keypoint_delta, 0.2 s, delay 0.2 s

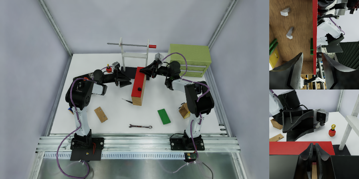R 36 720 571, -98 -11 18, 18 0 98, 7. L -45 753 519, 99 -9 8, -9 -100 1, 41. Camera 951, -1 86 51, 100 1 0

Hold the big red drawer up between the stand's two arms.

R501504499500501505497502491 L500500500500496500500505500
